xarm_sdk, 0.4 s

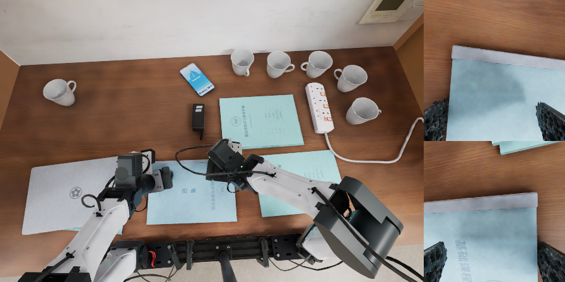R 245 -18 24, 25 20 -95, -12 -96 -24, 84. L 242 199 25, 40 -22 -89, 4 -97 26, 84. Camera 66 25 789, 36 -2 -93, -6 -100 -1
right.set_servo_cartesian([245.3, -18.3, 24.2, -166.0, -12.3, -10.4])
right.set_gripper_position(791)
left.set_servo_cartesian([242.1, 198.8, 25.5, 163.8, -22.4, 8.9])
left.set_gripper_position(789)

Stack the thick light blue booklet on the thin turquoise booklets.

right.set_servo_cartesian([242.1, 6.4, 49.2, -161.4, -10.0, -9.4])
right.set_gripper_position(790)
left.set_servo_cartesian([237.7, 169.3, 45.7, 155.4, -21.0, 7.2])
left.set_gripper_position(788)
